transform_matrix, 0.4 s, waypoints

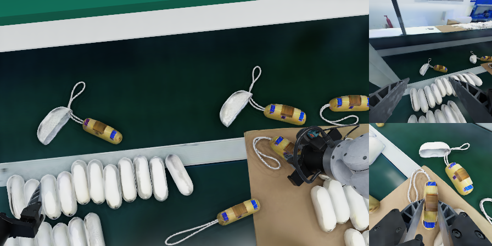R 403 -222 30, 39 32 -87, 64 -77 0, 23. L 353 307 207, 78 -20 -59, -24 -97 1, 83. Camera 163 37 1001, 32 -4 -95, -12 -99 0
right matrix: 0.666 0.638 0.387 0.403 0.553 -0.770 0.318 -0.222 0.501 0.003 -0.865 0.030; gripper: 0.023
left matrix: 0.570 -0.245 0.784 0.353 -0.138 -0.970 -0.202 0.307 0.810 0.007 -0.586 0.207; gripper: 0.083

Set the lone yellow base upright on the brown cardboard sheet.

right matrix: 0.666 0.639 0.386 0.403 0.554 -0.770 0.317 -0.221 0.500 0.003 -0.866 0.022; gripper: 0.000
